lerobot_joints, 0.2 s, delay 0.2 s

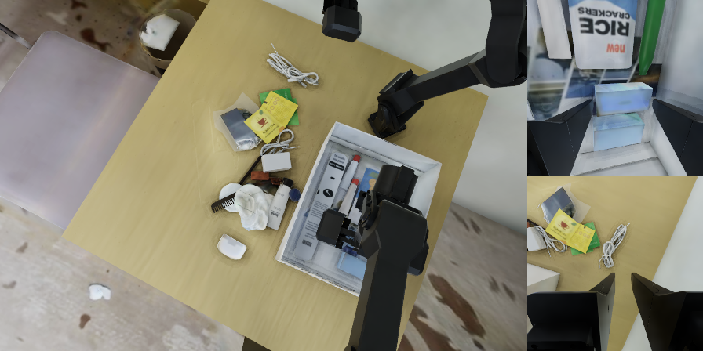R joints -70 71 73 -81 -9 -41, 214 -395 207, 23 7 -97, 32 -95 1, 19. L joints -26 114 89 -66 12 -4, -38 -35 79, -20 1 -98, -98 -6 20, 70. Camera 140 68 774, 9 -21 -97, -91 -41 0
{"right_j1.pos": -70.3, "right_j2.pos": 71.2, "right_j3.pos": 72.7, "right_j4.pos": -81.0, "right_j5.pos": -8.8, "right_j6.pos": -40.7, "right_grip.pos": 22, "left_j1.pos": -25.9, "left_j2.pos": 113.5, "left_j3.pos": 89.0, "left_j4.pos": -66.2, "left_j5.pos": 11.9, "left_j6.pos": -3.5, "left_grip.pos": 82}

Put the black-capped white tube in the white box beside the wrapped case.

{"right_j1.pos": -70.3, "right_j2.pos": 71.2, "right_j3.pos": 72.7, "right_j4.pos": -81.0, "right_j5.pos": -8.8, "right_j6.pos": -40.7, "right_grip.pos": 22, "left_j1.pos": -25.1, "left_j2.pos": 112.6, "left_j3.pos": 94.7, "left_j4.pos": -72.4, "left_j5.pos": 11.9, "left_j6.pos": -4.9, "left_grip.pos": 83}
